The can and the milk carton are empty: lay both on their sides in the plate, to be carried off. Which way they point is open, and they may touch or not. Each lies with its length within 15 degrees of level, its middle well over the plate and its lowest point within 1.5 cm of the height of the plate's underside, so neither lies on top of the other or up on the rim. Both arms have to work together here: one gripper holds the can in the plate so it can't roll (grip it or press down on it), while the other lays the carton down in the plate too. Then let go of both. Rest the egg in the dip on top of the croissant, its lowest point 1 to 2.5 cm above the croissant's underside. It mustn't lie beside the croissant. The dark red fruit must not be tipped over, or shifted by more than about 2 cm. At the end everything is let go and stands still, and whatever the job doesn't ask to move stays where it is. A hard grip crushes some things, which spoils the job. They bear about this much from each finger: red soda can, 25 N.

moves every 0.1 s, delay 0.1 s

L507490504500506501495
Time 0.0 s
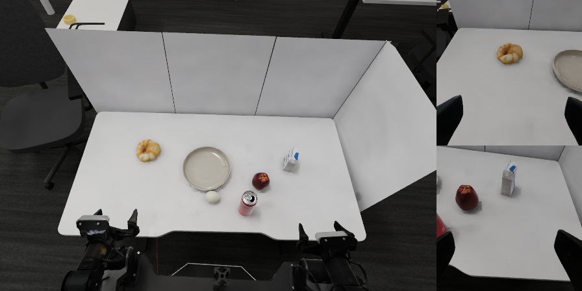C558 R585691294500550586600492504100 L432689303502549587600498499100

L514480509500511502495
L523472515499518504492
L529468520499522504494
L533469523499525504500
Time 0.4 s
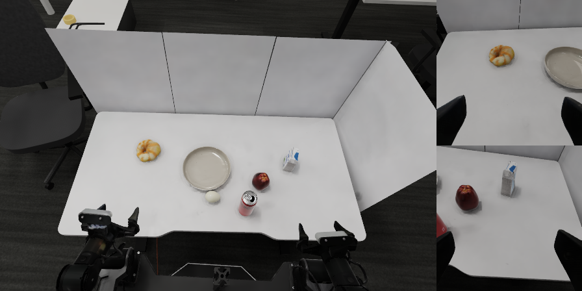C558 R585691294500550586600492504100 L436684305510552585599501487092

L535472524500525503500
L537476525500525502500
L538479525500525502500
L540482525500524502500
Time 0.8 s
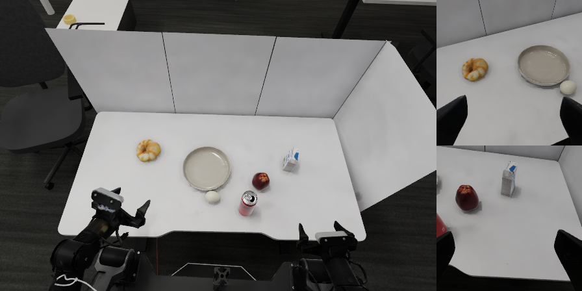C558 R585691294500550586600492504100 L447677312531555577591505460091

L541485524500524501500
L529489517500517500500
L531491516501517500500
L535494517499518500500
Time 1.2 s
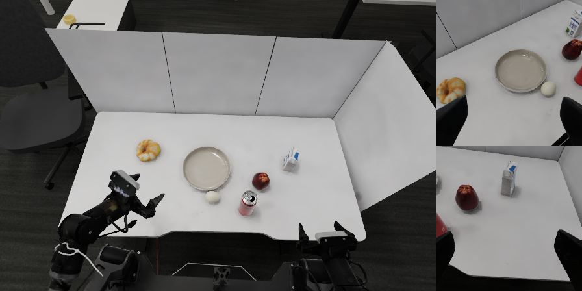C558 R585691294500550586600492504100 L459673318547558567579507439091

L530495514499515500500
L532496515500515499500
L537497516501517499500
L532498514501515499500
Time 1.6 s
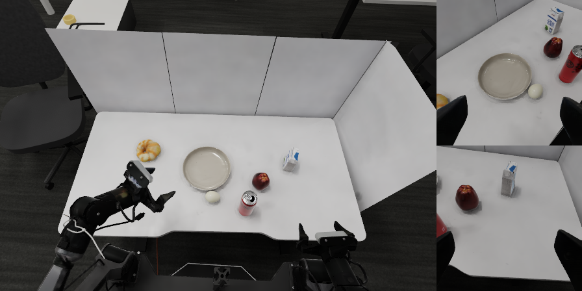C558 R585691294500550586600492504100 L469674321557560556566506425091

L534500513501515499500
L538502513500516499500
L535502511500514499500
L536504510500513498500
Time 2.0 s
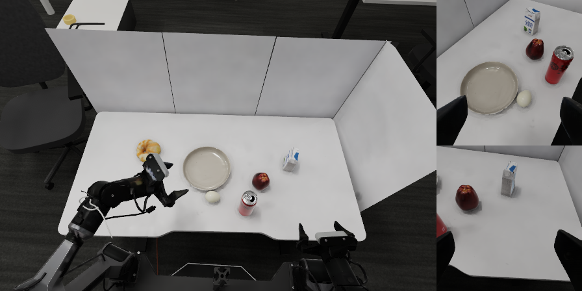C558 R585691294500550586600492504100 L481676325566562542549506413091

L539506510500514498500
L536506509500513498500
L537509508501513499500
L540512506500513499500
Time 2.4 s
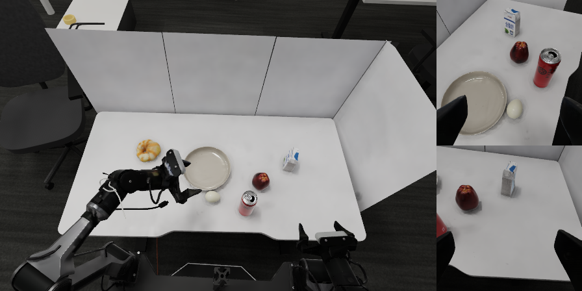C558 R585691294500550586600492504100 L491680327571563531537504407091

L538511505500512498500
L538513503500512498500
L539516502500512498500
L537516501500511499500
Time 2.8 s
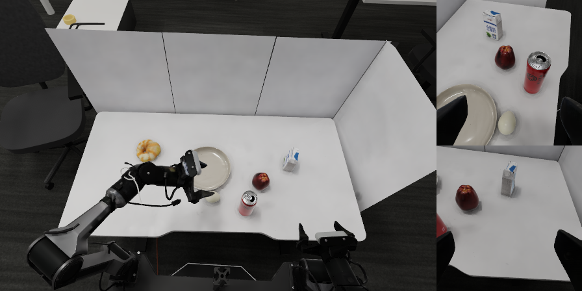C558 R585691294500550586600492504100 L502685327575563520523503403091

L537519499500511499500
L537520497500511499500
L536520497500510499500
L526513498500507499500
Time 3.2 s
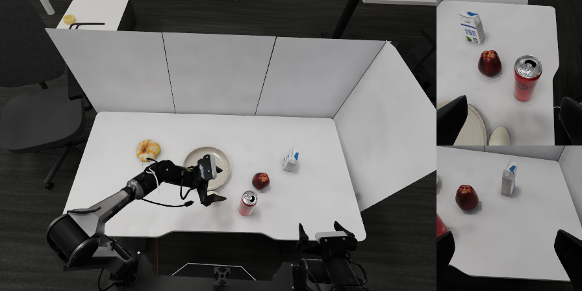C558 R585691294500550586600492504100 L513693326576564509509502400091

L521511498500505499500
L519510497500504499500
L519511497500504499500
L517510497500504499500
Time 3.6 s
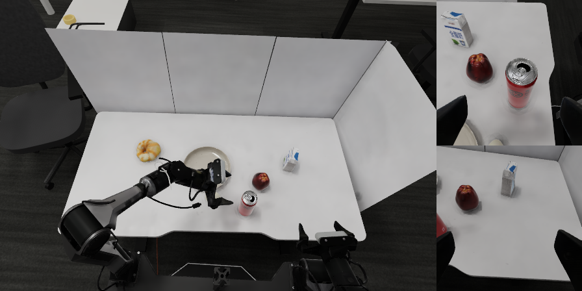C558 R585691294500550586600492504100 L519698324576565503502502400090

L515507498500503499500
L513505498
L511504498500502499500
L511504499
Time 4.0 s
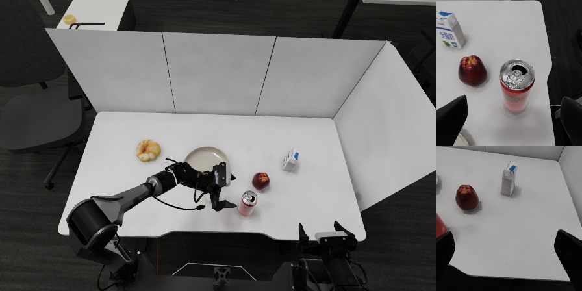C558 R585691294500550586600492504100 L523701323576565500499502400090

L511504499500502499500
L511504498
L508502499
L506500500
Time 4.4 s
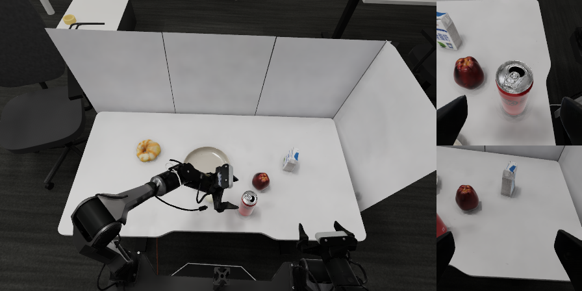C558 R585691294500550586600492504100 L525703322576565499497502400090

L505499500
L505499500
L505499500
L503499500
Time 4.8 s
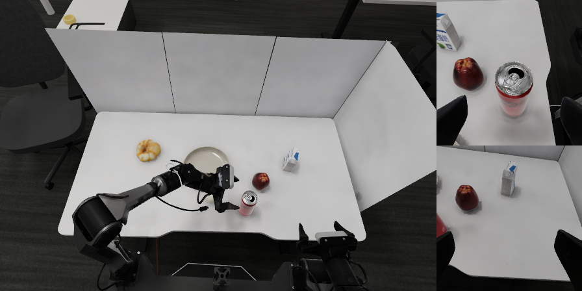C558 R585691294500550586600492504100 L526703322576565498496502400090

L502499501
hold
hold
hold
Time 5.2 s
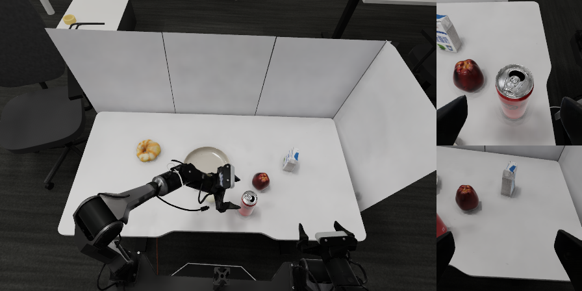C558 R585691294500550586600492504100 L526703322577564499497502400090

hold
L508508500
L517516500500501499500
L524524500
L527528501
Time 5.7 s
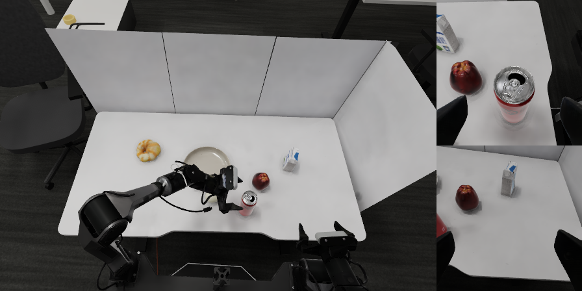C558 R585691294500550586600492504100 L530706322577564498496501400090

L524526501
L520523501
L515518500
L512514500500500500500
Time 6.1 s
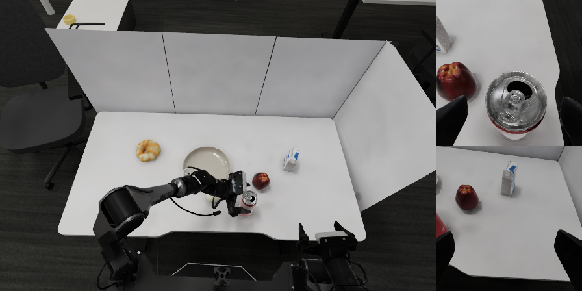C558 R585691294500550586600492504100 L537716322577564498497502400090

L507507500500500500495
L504503500500500500495
L501500500500500500492
L500499500500500500492
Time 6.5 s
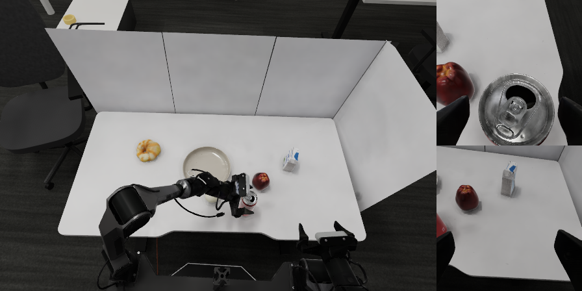C558 R585691294500550586600492504100 L540719322577564499497502400085

L500499499500500500492
L500499499500500500492
L500499499500500500492
L500499500500500500492
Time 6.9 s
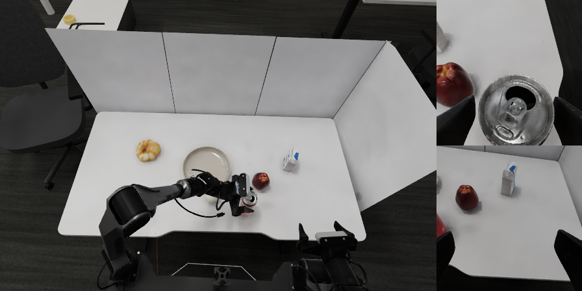C558 R585691294500550586600492504100 L540719322577564499497502400073

L500499500500500500492
L500499500500500500492
L500500500500500500492
L500500500500500500492
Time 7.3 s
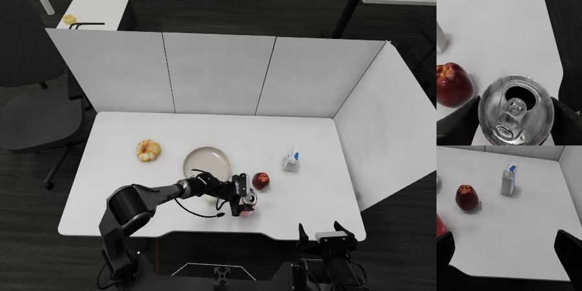C558 R585691294500550586600492504100 L540719322577564499497502400061

L500499500500500500492
L500500500500500500492
L500500500500500500495
L500500500500500500495
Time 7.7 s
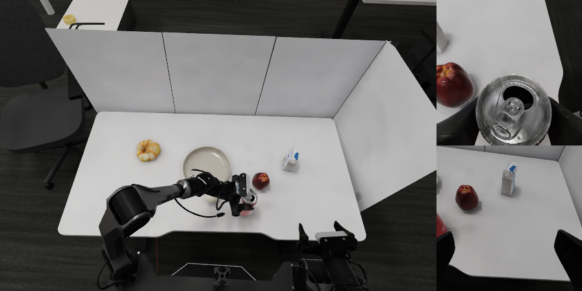C558 R585691294500550586600492504100 L540719322577564499497502400057

L499494499500501500506
L499488499
L498478499
L497468498
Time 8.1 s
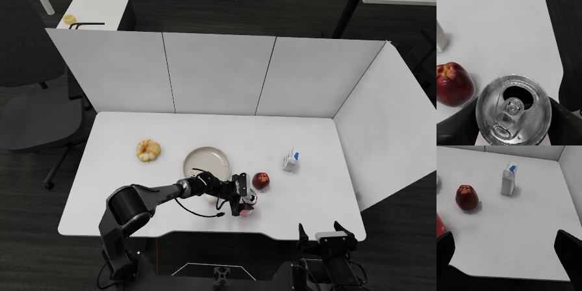C558 R585691294500550586600492504100 L540717323576565499497502400057

L495461497
L492459497
L492472498
L494486499
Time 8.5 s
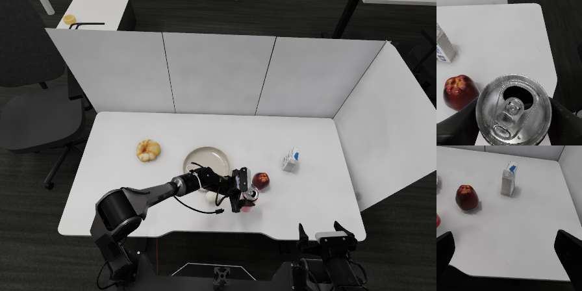C558 R585691294500550586600492504100 L539706322577564499496503400057

L496495499
L497497499
L498497500
L498497500
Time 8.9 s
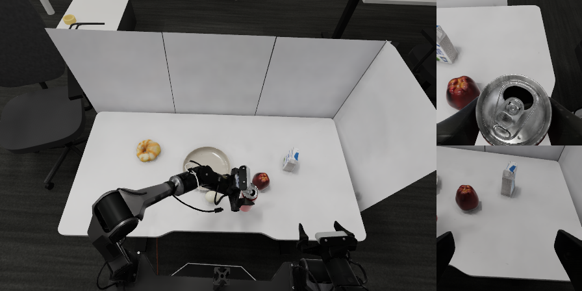C558 R585691294500550586600492504100 L538705322576565499496502400057

L498497500
L499497500
hold
hold
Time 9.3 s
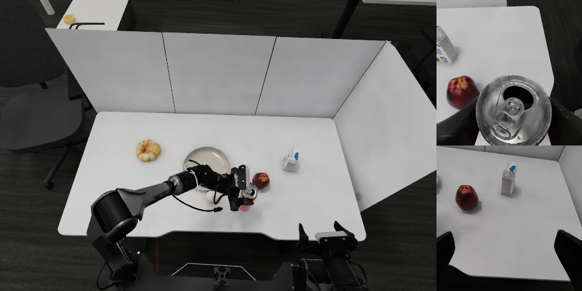C558 R585691294500550586600492504100 L538704322577564498496502400057

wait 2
R497497505500498501495 L498501505495495500500
R493495511501497502495 L497502510491491501500
R489491518501495503492 L495503515486487501500
R487489523502494504492 L494505518483486501500
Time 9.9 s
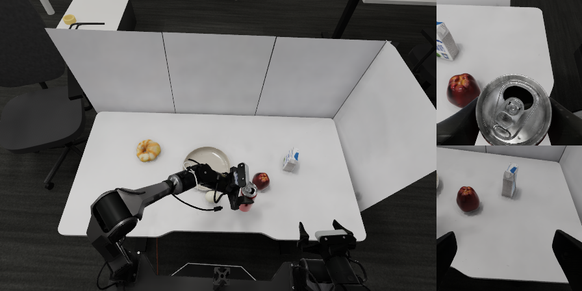C558 R584690296499550587600493505095 L537703324577564499502496400057

R486489525502493505492 L493509519481485502500
R485488526502494505492 L492512518480484502500
R486490526502495505492 L491513519480484502500
R486490526502495505493 L492512518480484502500
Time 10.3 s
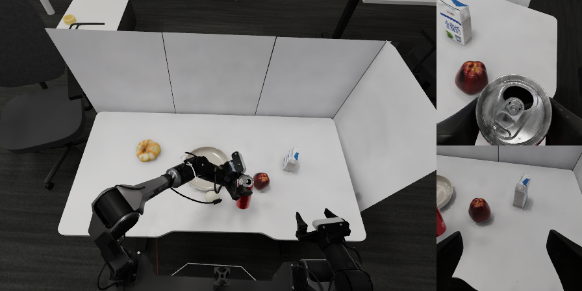C558 R580687303490549587599498512082 L535703331576565500520477405057

R488490527502496505500 L491512518480484502500
R489491527502497505500 L491512518480484502500
R489492527502497505500 L490512518480484502500
R490492527503498505500 L490513518480484502500
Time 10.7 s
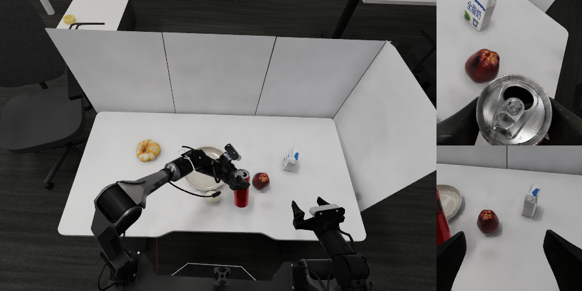C558 R576685313483547587599505516077 L532705338575566501539456419057

R491493527503499505500 L489513518481484502500
R492494527502499505500 L489513517481484502500
R493496527501500506500 L489513517481484502500
R493497528501501505500 L488512517481483502500
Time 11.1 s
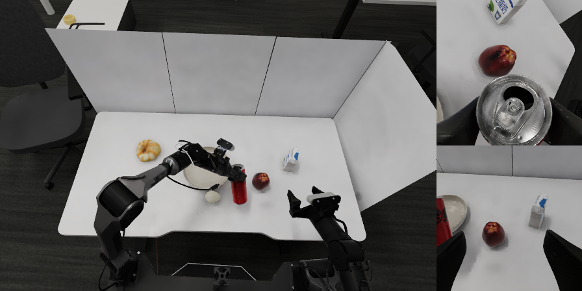C558 R574684320480545587598509518077 L528706343574568501552444436057

R495498528502502505500 L488513517481483502500
R496498528502502504500 L487513517481483501500
R498500528502503504500 L487513517481484501500
R498502528502503504500 L486513516481484501500
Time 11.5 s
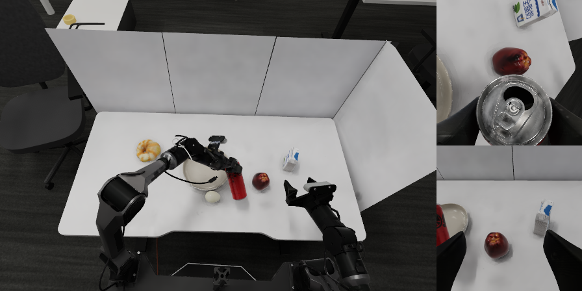C558 R573685328480544588598514516077 L524708349572569502564434460057

R499503527502504503500 L486513516481483501500
R500505527501504502500 L486514515481483502500
R501507526500505502500 L485514516481483502500
R502509526500506502500 L485514515481483501500
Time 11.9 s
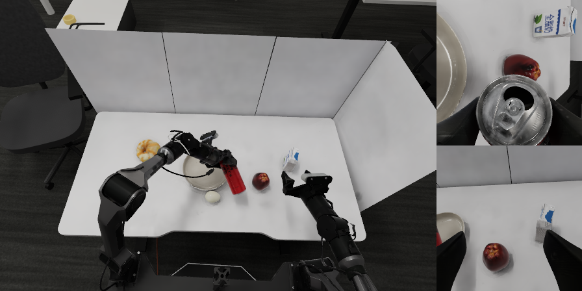C558 R572688336482543589598518512077 L520710355571570502570429487057

R503509525501506501500 L484514515481483501500
R504510525501507500500 L484515515481483501500
R506512524500507500500 L484515515481483501500
R506514523500508500500 L483515514481483501500
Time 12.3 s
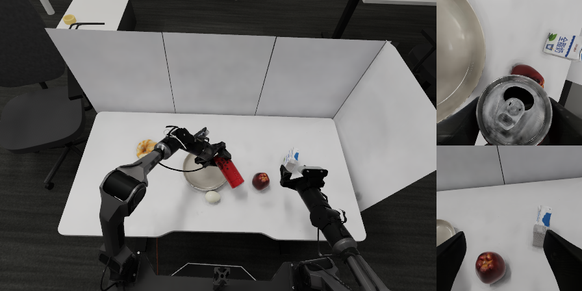C558 R574692344487544589598518505077 L514712361570571502570431516057

R507515521500508498500 L483515513481483501500
R508516520500508497500 L482515513482483501500
R510518519499508496500 L482515513482483501500
R510519518499508496500 L482516512482483501500
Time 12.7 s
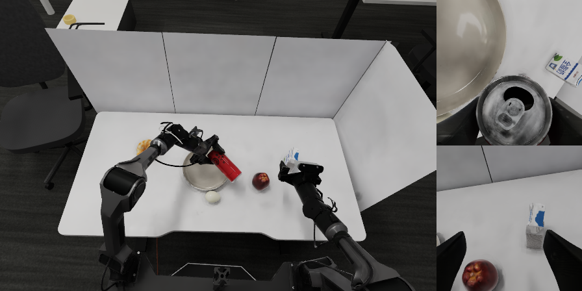C558 R576699350496546589598517495077 L509715366569572502565437543057

R510520517499508495500 L482516512481483501500
R511520515499508494500 L482516512481483501500
R512520514499509493500 L481517511482483501500
R513521512499509493500 L480517510482482501500
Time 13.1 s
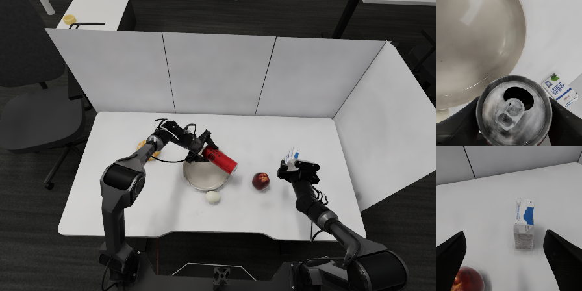C558 R580707354507549587598512486077 L503718371568574502554449566057

R514521510499509492500 L480519510482482500500
R514522509498508491500 L480519510482482500500
R510514506499505494500 L480521510482483500500
R505506504500503496500 L480522509481483500500
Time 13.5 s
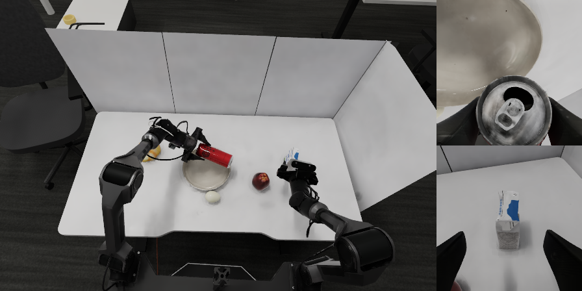C558 R585715356519550584597503476077 L496721375567574502538463585057

R501500503 L483529507484485500500
R500499503 L487534504487488501500
R500499503 L491532502491492501500
R500499503 L496531501494495500500
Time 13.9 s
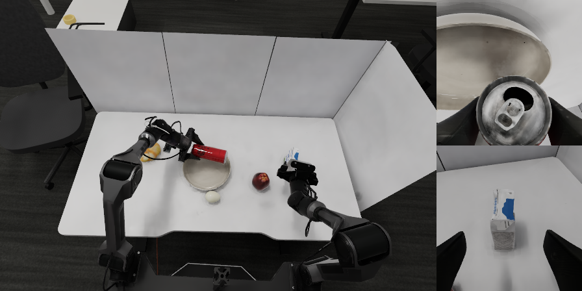C558 R586716357521550584597502475077 L490728377566575500525478594057

R500500502 L498528501497497500500
L500526501
L500523501
L500519501
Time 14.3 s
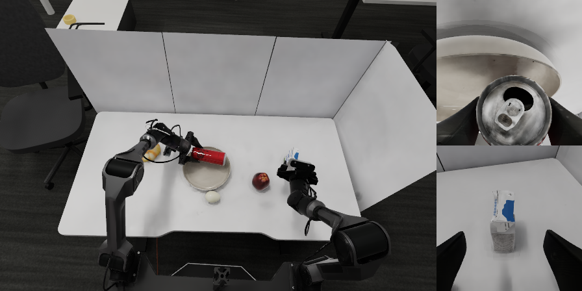C558 R586716357522550584597501475077 L489734378566575500522481596057

L500518500
L500518499
L500519499
L499519499
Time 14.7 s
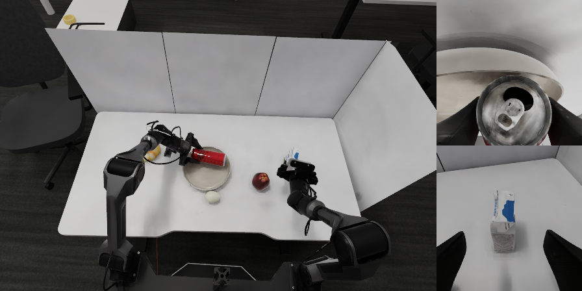C558 R586716357522550584597501475077 L490737378566575500522481596057

L499517500
L500514500
L500512499
L500510499
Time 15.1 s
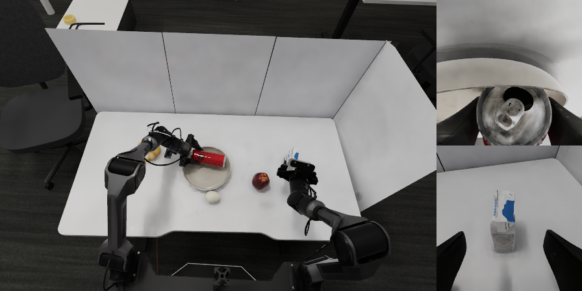C558 R586716357522550584597501475077 L490739378566575500522481596057

L500510499
L500510499
L499510499
L500508499
L500505499
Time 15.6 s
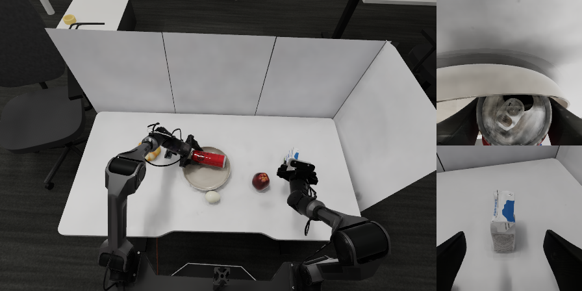C558 R586716357522550584597501475077 L489741378566575500521481596057

L500503500
L500503499
L500503499
L500502499
L500502499
L500502499
L500502499
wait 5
R501504507
R502509514
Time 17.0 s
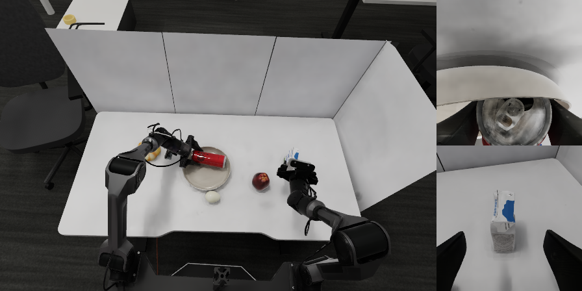C558 R585716357522550584597501475077 L490741378566575501521481596057

R503515521500500499500
R505518525
R506521526
R507523526
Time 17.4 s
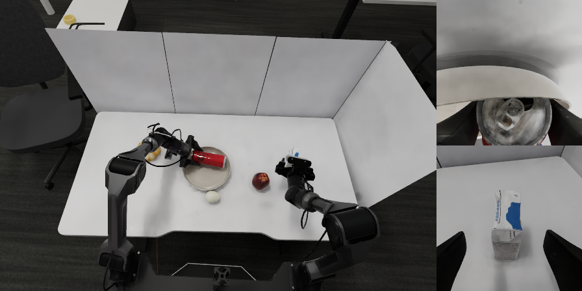C558 R586721364522550584597499476077 L490741378566575501521481596057

R506521522
R505519518
R504515514501500502500
R504513511
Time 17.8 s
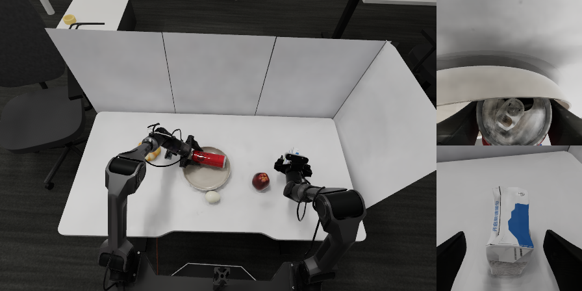C558 R588729371521551584597499476077 L490741378566575501521481596057

R504507507501500501495
R503502504501500501495
R503499502501501501492
R503499501501501501492
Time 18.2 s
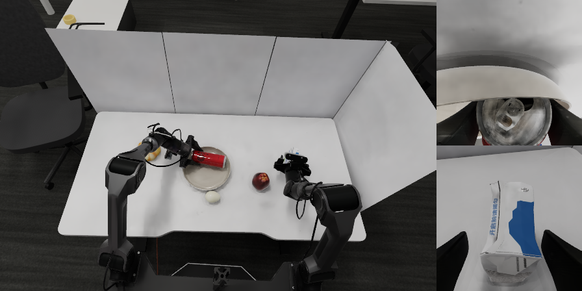C558 R588732373520550584597500476072 L490741378566575501521481596057

R503499500501501500492
R503499500500501500492
R502500500500500500492
R501500500500500500492
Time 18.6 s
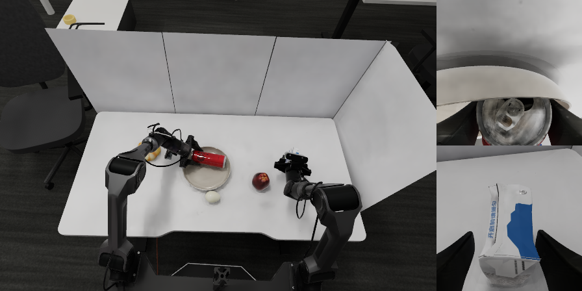C558 R588732373521550584597501476059 L490741378566575501521481596057

R500500499500500500492
R500500499500500500492
R500500499500500500492
R500500499500500500492
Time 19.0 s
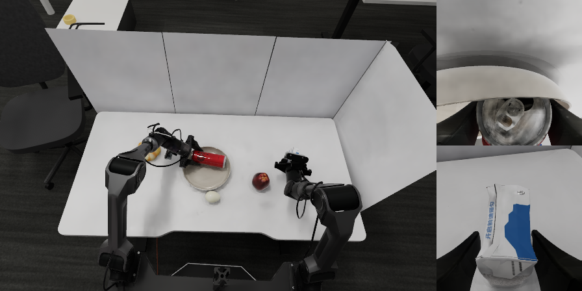C558 R589732373521550584597501476046 L490741378566575501521481596057

R500500500500500500492
R500500500500500500492
R500500499500500500492
R500500500500500500492
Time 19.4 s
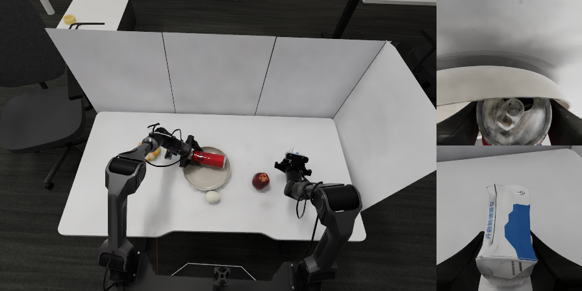C558 R589732373521550584597501476036 L490741378566575501521481596057

R500500500500500500492
R500500500500500500495
R500500500500500500495
R500495499500500500506
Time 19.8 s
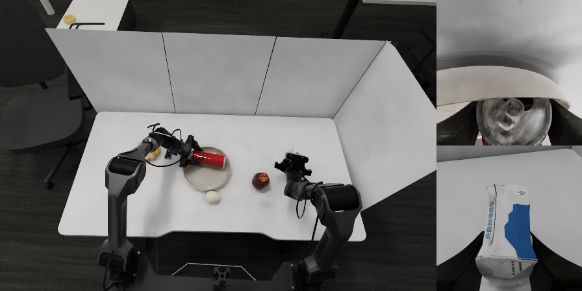C558 R589732373521550584597501476035 L490741378566575501521481596057

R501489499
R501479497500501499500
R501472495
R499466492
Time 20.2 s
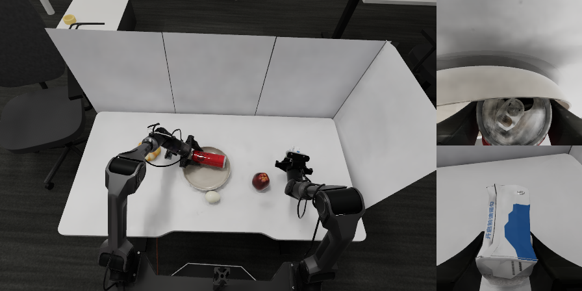C558 R590726373522549584597500474035 L490741378566575501521481596057

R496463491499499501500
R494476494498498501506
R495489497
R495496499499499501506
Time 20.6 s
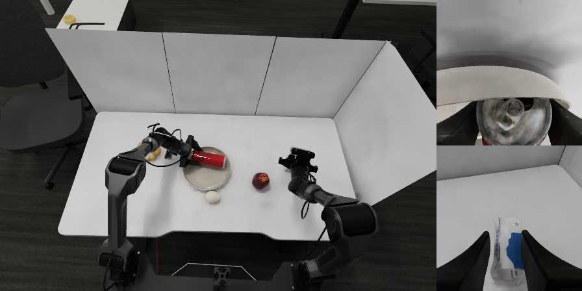C558 R590718371522549584597500474029 L490741378566575501521481596057

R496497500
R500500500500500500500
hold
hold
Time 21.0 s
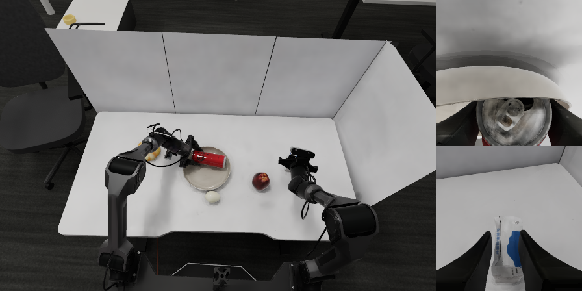C558 R589718370522550584597501474026 L490741378566575501521481596057

hold
R499500500500500500540
R499500500500500500540
R500500500500500500535
R500500500500500500516
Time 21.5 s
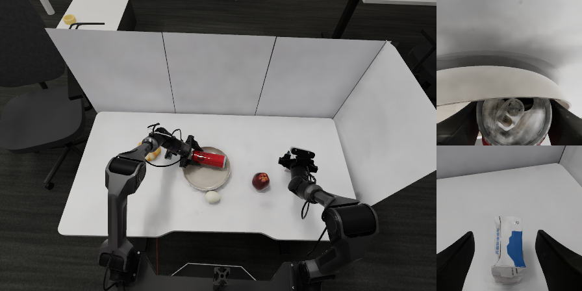C558 R589718370522550584597501474071 L490741378566575501521481596057

R500500500500500500505
hold
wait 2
R501509502500501500500
R503519504500502500500
